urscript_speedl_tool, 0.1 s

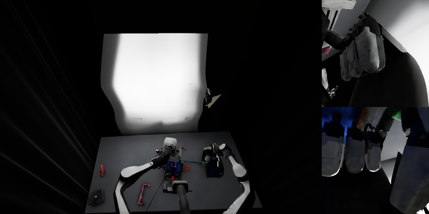R 312 1152 530, -71 55 -45, -4 -66 -75, 14, tips 31 94 73, 33 54 78, 25 75 10, 40 75 -2, 55 74 -17. L 92 1115 617, 72 70 -2, 10 -7 99, 7, tips 36 -90 66, 34 -55 68, 16 -73 11, 31 -72 -3, 44 -72 -18. Camera 1193, -1 71 71, 100 2 0

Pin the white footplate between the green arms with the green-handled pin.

speedl(in_tool([-0.022, -0.002, 0.019, -0.07, -0.06, -0.08]), a=5) # right
rq_move(255) # right
set_thumb([0.000, 0.000, 0.000]) # right
set_index([0.000, 0.000, 0.000]) # right
set_middle([0.000, 0.000, 0.000]) # right
set_ring([0.000, 0.000, 0.000]) # right
set_little([0.000, 0.000, 0.000]) # right
speedl(in_tool([0.012, -0.002, 0.007, 0.00, 0.00, 0.00]), a=5) # left
rq_move(255) # left
set_thumb([0.000, 0.000, 0.000]) # left
set_index([0.000, 0.000, 0.000]) # left
set_middle([0.000, 0.000, 0.000]) # left
set_ring([0.000, 0.000, 0.000]) # left
set_little([0.000, 0.000, 0.000]) # left
